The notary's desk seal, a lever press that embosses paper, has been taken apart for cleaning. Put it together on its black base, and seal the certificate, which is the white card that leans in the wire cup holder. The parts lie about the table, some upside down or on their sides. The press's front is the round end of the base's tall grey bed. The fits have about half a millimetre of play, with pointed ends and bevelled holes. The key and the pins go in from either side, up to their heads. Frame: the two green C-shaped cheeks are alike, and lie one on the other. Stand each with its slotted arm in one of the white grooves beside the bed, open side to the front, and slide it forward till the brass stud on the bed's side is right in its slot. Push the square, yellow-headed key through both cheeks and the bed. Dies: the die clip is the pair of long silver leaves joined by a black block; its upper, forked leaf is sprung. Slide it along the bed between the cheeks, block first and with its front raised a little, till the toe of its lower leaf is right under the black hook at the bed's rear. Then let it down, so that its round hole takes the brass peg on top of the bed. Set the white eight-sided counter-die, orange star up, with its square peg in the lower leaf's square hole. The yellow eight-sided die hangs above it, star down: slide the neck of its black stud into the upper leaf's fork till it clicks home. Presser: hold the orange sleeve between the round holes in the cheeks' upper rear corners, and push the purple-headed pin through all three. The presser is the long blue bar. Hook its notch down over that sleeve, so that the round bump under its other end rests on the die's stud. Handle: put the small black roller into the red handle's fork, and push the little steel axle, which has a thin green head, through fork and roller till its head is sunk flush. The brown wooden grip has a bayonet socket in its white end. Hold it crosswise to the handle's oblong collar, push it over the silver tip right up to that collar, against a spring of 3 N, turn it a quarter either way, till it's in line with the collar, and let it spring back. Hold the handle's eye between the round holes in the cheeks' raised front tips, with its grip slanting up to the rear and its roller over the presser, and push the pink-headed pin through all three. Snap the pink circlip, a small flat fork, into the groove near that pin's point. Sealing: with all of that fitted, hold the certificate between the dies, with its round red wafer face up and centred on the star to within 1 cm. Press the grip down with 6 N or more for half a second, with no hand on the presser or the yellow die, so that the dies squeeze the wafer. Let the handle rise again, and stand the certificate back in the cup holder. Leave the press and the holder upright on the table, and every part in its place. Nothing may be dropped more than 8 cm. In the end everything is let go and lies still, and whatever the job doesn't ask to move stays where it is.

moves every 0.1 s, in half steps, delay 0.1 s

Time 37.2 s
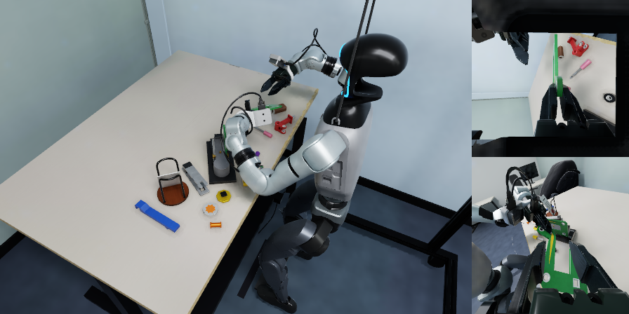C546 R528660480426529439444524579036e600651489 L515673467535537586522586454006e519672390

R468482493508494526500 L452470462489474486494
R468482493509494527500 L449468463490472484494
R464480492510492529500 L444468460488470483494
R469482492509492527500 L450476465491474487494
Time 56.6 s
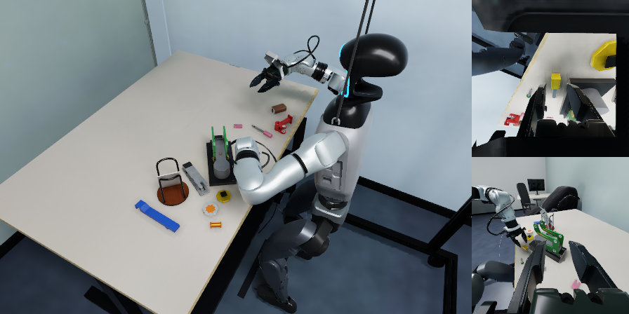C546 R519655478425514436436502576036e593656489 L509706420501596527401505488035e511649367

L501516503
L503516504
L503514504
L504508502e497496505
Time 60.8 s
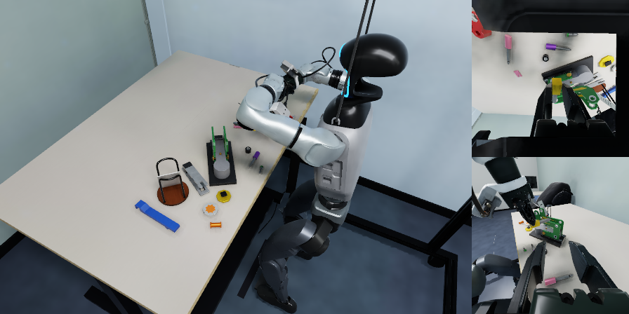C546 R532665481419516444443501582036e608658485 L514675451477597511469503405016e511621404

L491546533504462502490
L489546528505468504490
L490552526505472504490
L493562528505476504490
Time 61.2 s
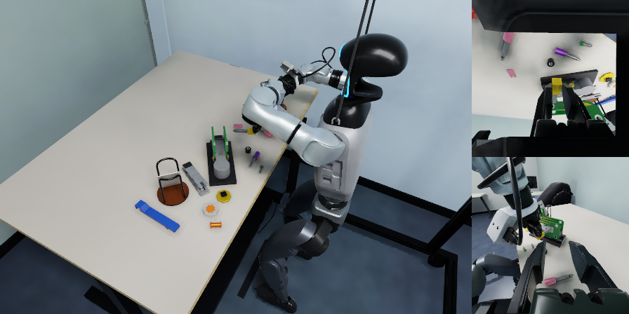C546 R532665481419516444443501582036e608658485 L515685456475597505492503400016e515626414

L488540525506480505490
L485530522506484507490
L488526521504486506490
L490528517504490506490
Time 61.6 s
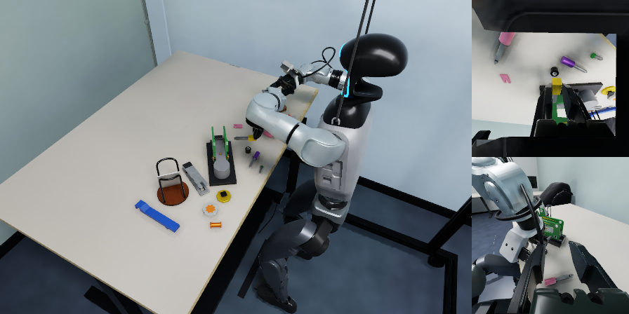C546 R532665481419516444443501582036e608658485 L516696458475597501505503400016e518634419

L488520516505490504490
L489514515505492504490
L491508514505494504490
L486504511504496506490
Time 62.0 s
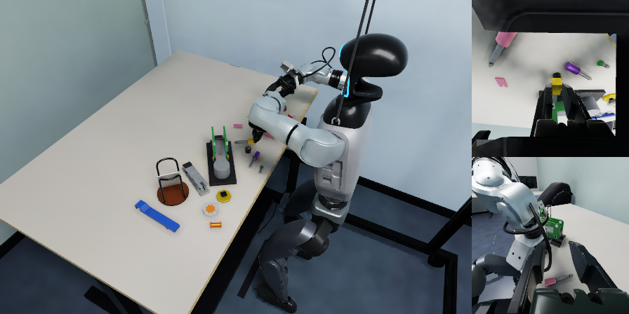C546 R532665481419516444443501582036e608658485 L516700460475597500510503401016e519638421

L480502510504498506490
L476502509
L476504509503498504490
L481500507
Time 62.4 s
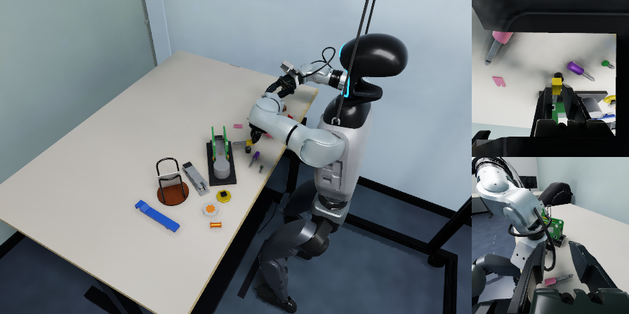C546 R532665481419516444443501582036e608658485 L514702460474597500512503401016e520639421

L485496508
L492494507
L492494507
L492494507
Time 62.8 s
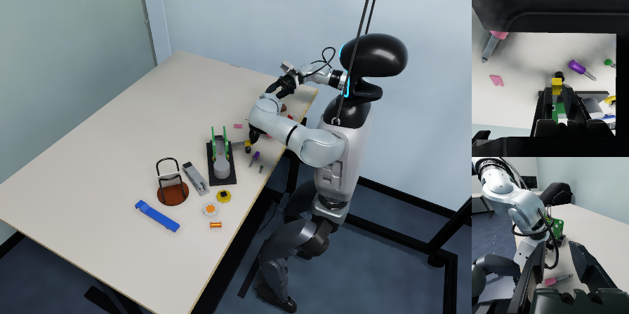C546 R532665481419516444443501582036e608658485 L513703460474597500513503401016e520639421

L492494507
L492494507
L496496505
L498496504
hold
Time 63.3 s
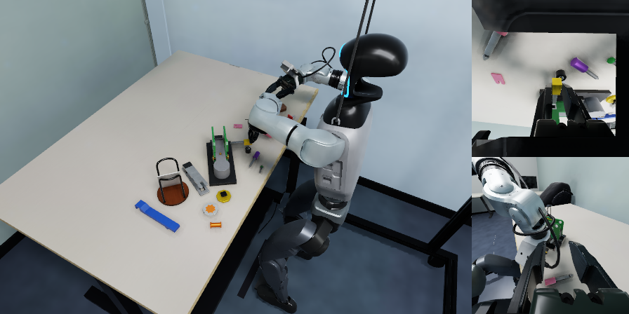C546 R532665481419516444443501582036e608658485 L512702461473596501513504401016e520639421

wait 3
L496500498
L492498498
L488498497
L484500497
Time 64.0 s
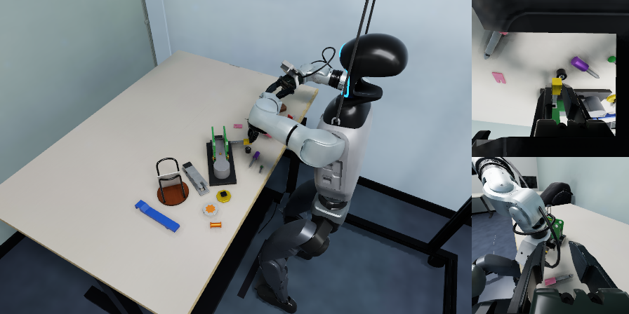C546 R532665481419516444443501582036e608658485 L512702461473596501512505401016e520639421

L481500498
L479500497
L480502495
L482502496
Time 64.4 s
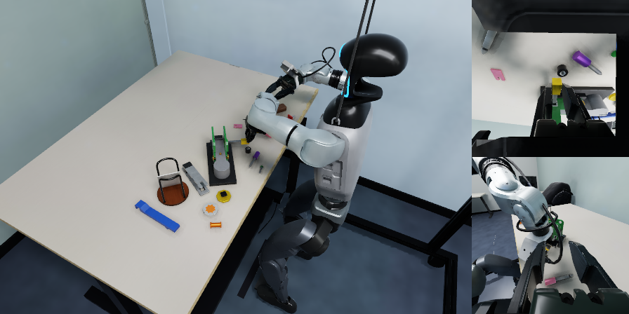C546 R532665481419516444443501582036e608658485 L509701461473596501512505401016e519639420

L484504497
L485504495
L483502494
L483502494
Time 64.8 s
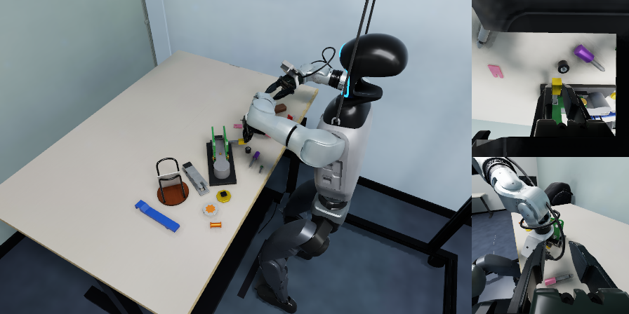C546 R532665481419516444443501582036e608658485 L507701460473596501512505401016e518639420

L480502495
L480502495
L478502494
L478502496
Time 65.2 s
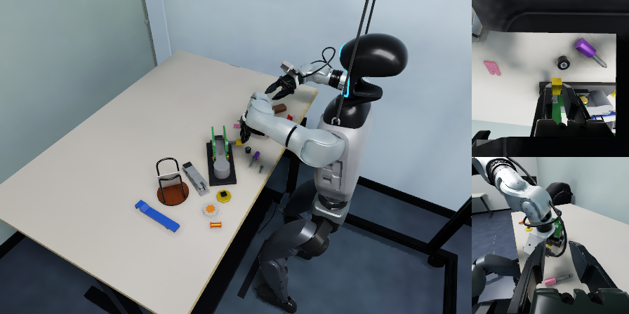C546 R532665481419516444443501582036e608658485 L505701460473596501512504401016e517639419

L477502498
L479502497
L479500497
L479500497
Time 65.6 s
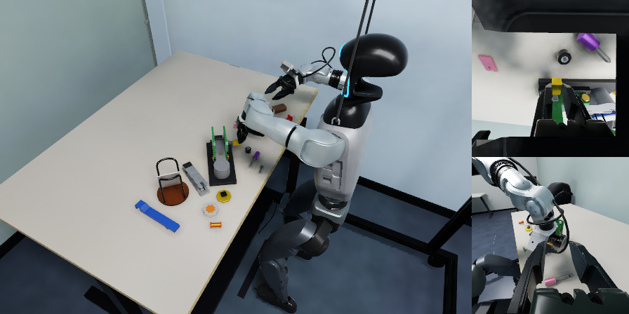C546 R532665481419516444443501582036e608658485 L502702460473596501512504401016e517639419

L479502497
L479502497
L478502496
L479502497
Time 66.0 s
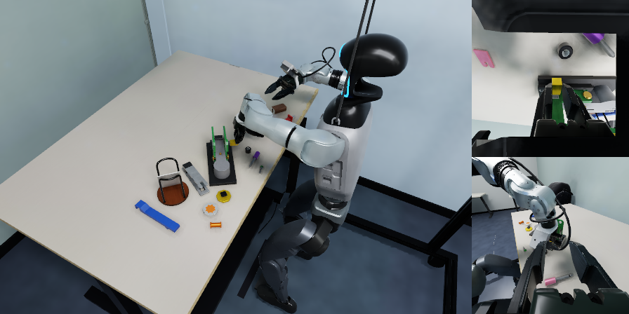C546 R532665481419516444443501582036e608658485 L499702459473596501512504401016e516640418

L479500497
L479502497
L479502497
L484502497
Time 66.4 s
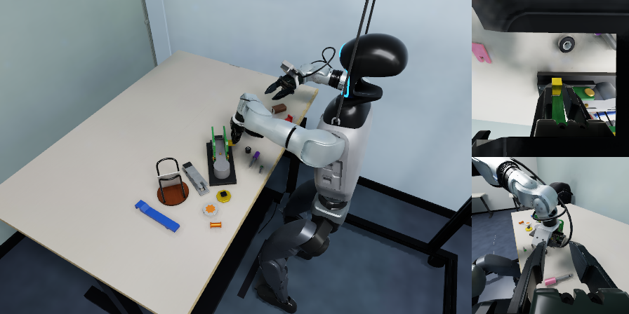C546 R532665481419516444443501582036e608658485 L496702459473596501512504401016e516640418

L490502498
L494502499
L494502499
L494502499
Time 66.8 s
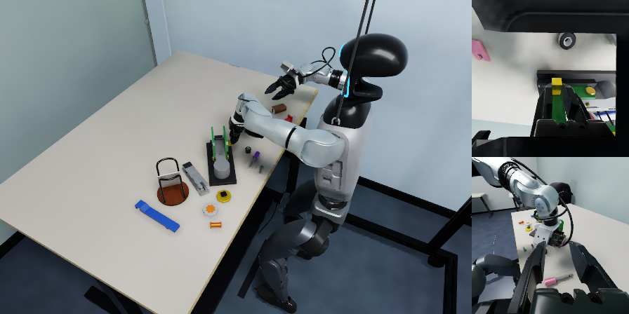C546 R532665481419516444443501582036e608658485 L495702459473596501512504401016e516640418

L500500500500500500490
hold
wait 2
L500500500500500500516
L500500500500500500516
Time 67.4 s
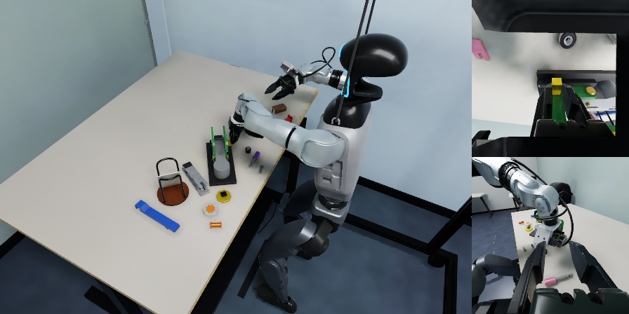C546 R532665481419516444443501582036e608658485 L495702459473596501512504401017e516640418

L500500500500500500513
hold
hold
hold
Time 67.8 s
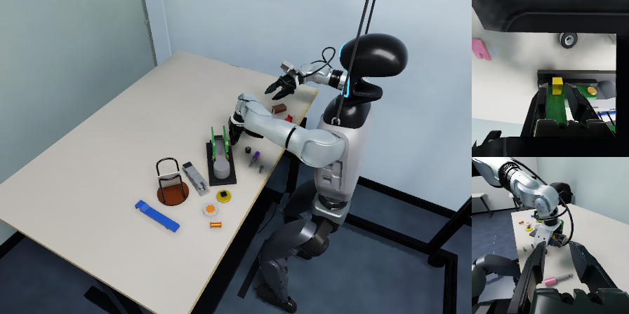C546 R532665481419516444443501582036e608658485 L495702459473596502512505401030e516640418

hold
L504488500
L506478501
L513462502501500498519
L517454501502498496519
L511432492510488494512
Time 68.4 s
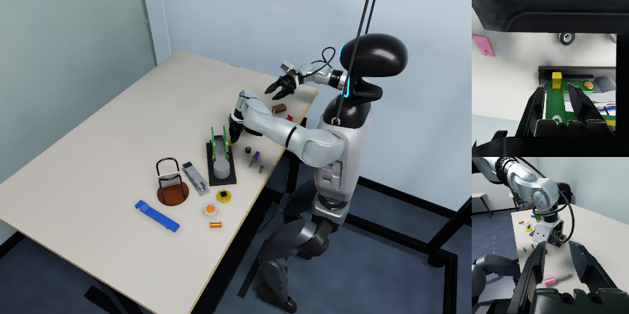C546 R532665481419516444443501582036e608658485 L495697459472596502512505401042e515637416

L504416482519480489500
L497402474525472485500
L500402476526472483500
L500412476527472484500
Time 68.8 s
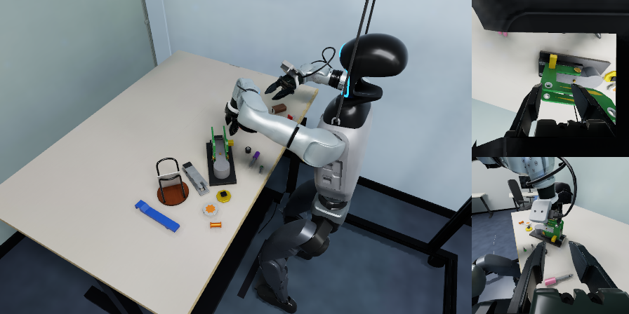C546 R532665481419516444443501582036e608658485 L493682455475596508526515404049e511628409

L500422476530472483500
L499440475530470483500
L498452477529470485500
L494464480529472485500
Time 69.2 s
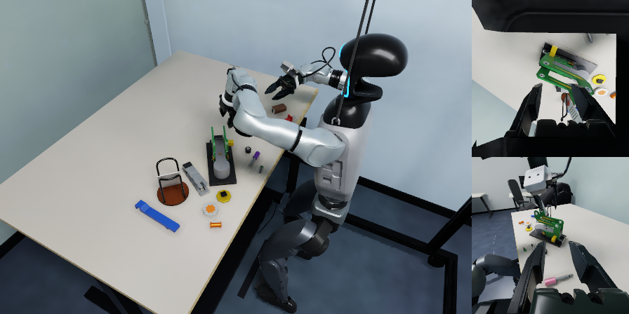C546 R532665481419516444443501582036e608658485 L491669449481596519546526415049e509622397

L492470479531470486500
L491478478531470486500
L493484477531470486500
L491488478531470486500
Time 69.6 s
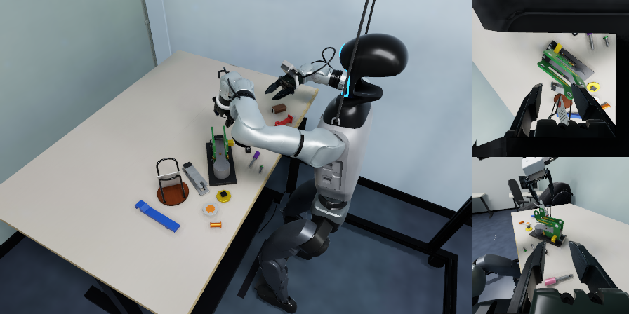C546 R532665481419516444443501582036e608658485 L488665443483593532563535431049e508621388

L491490478531470486500
L491490478530472488500
L491490478530472488500
L490492480530470488500
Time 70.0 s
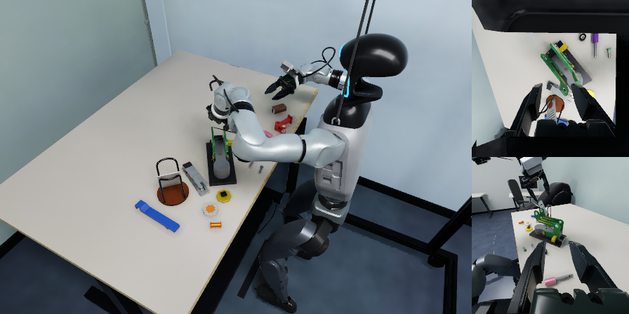C546 R532665481419516444443501582036e608658485 L486664437482588544578540452049e508624378

L488494479531470486500
L488496479530470488500
L488496479530470488500
L488498479530470488500
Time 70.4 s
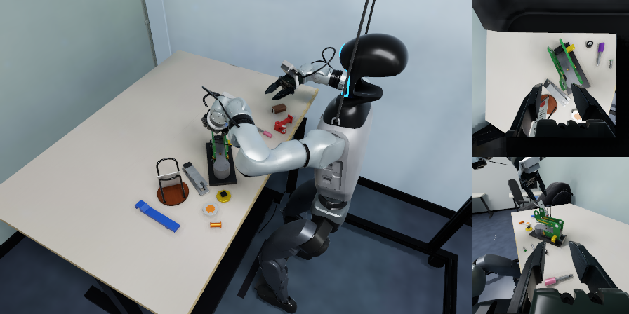C546 R532665481419516444443501582036e608658485 L483665432479582554589539476049e510627370

L488500479532470489500
L488502479532472489500
L489502481534472490500
L487506481534472490500
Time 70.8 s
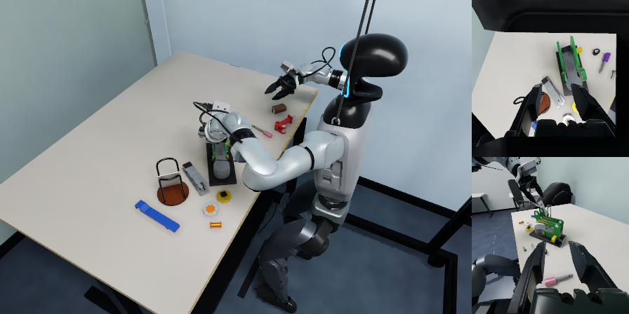C546 R532665481419516444443501582036e608658485 L480668426473574561594534500049e514629362

L485512480534470490500
L484520482534470490500
L484526482534470490500
L484542482531472490500
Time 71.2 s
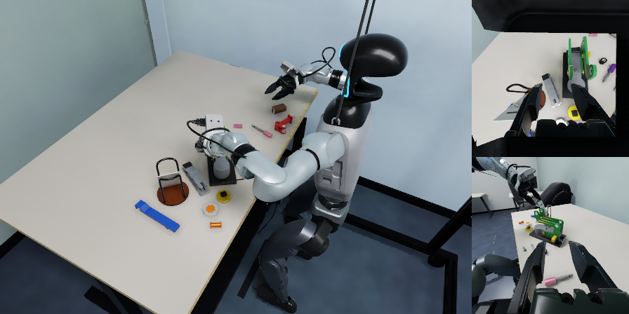C546 R532665481419516444443501582036e608658485 L477672420465566567594525524049e518631356

L484556482531472490500
L485542489523480493500
L485542489522480495500
L486548487520480496500
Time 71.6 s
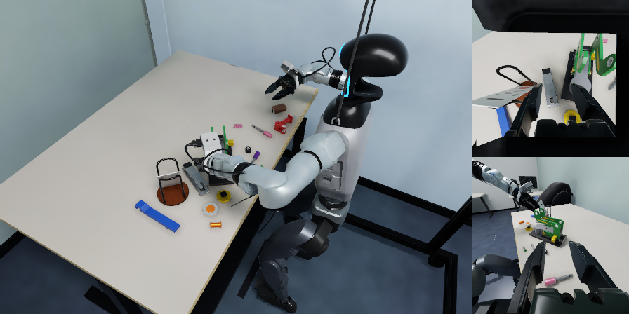C546 R532665481419516444443501582036e608658485 L476682417459558570590514541049e520634354

L488558483519480493500
L491532491514488498500
L490526493512490499500
L493526492510490498500
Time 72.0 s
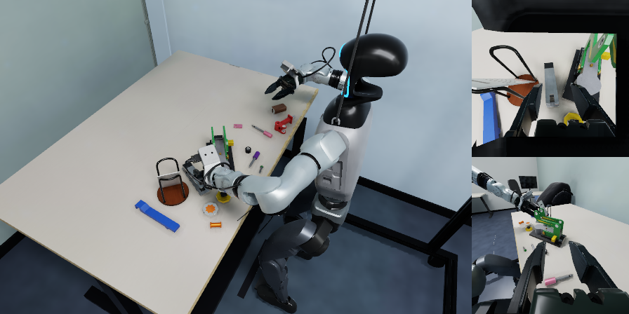C546 R532665481419516444443501582036e608658485 L474691415454554571586508550049e519638354

L495530491511490496500
L495524491508490497500
L494518493508492497500
L495516497505494498500
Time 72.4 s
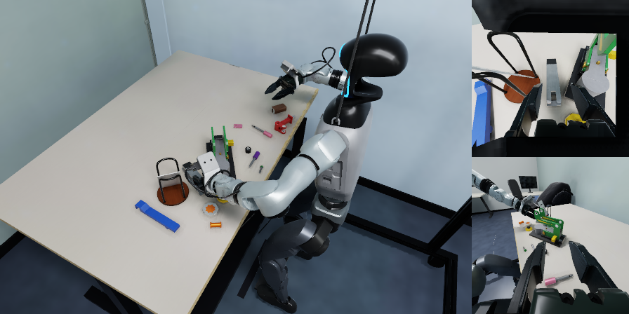C546 R532665481419516444443501582036e608658485 L473696414451551571583504555049e519642354

L495514502505496498500
L496514505
L496514505
L496514503
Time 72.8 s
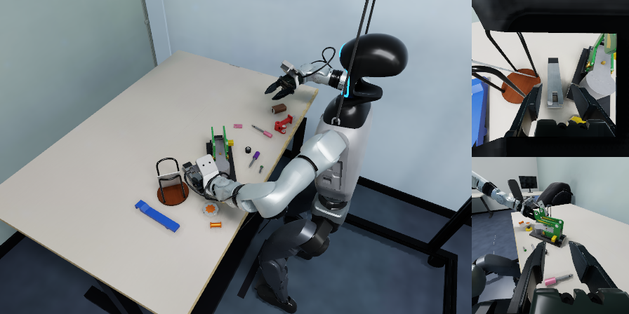C546 R532665481419516444443501582036e608658485 L472698414450550571582502557049e518644355

L499510502
hold
hold
hold
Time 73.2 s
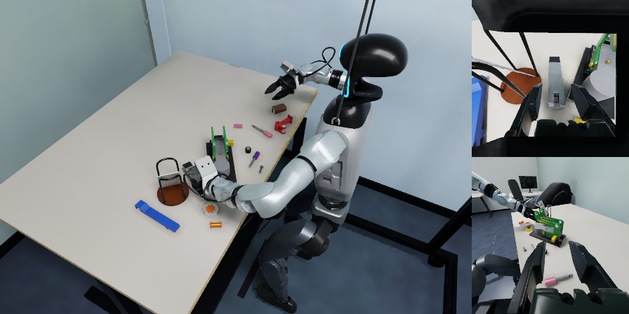C546 R532665481419516444443501582036e608658485 L471699414449550570582502558049e518645356

hold
hold
hold
hold
hold
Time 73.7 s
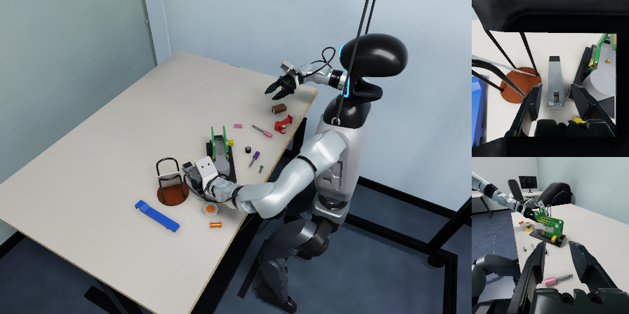C546 R532665481419516444443501582036e608658485 L471700414449550570582502558049e518646356

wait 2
L494510508501498498500
L490518517
L487522518
L486518511
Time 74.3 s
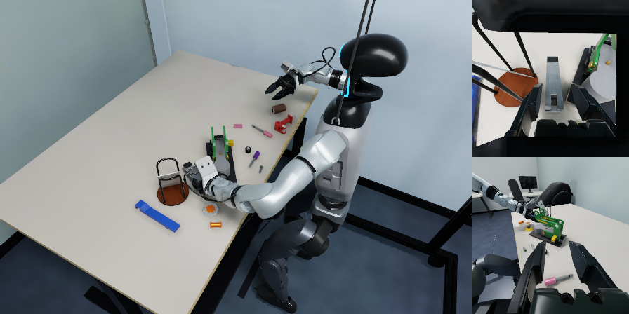C546 R532665481419516444443501582036e608658485 L471701417450549571582500558049e517648357

L488516507
L489514508
L491512509
L495508506
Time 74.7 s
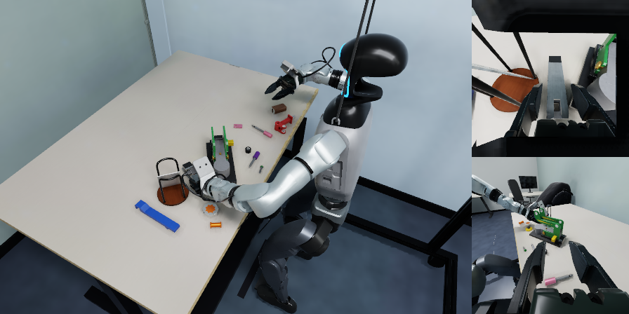C546 R532665481419516444443501582036e608658485 L469704419449549570581501559049e516651360

L495508506
L495510506
L495508506
L496504503
